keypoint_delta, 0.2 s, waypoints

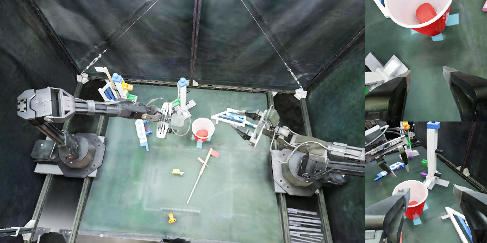R 222 755 358, -83 21 51, 52 0 85, 60. L -6 887 388, 59 80 10, -18 26 -95, 45. Camera 984, 1 91 42, 100 -1 0

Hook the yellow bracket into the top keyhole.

R500500500498501496503501504 L519494484475510480501508481
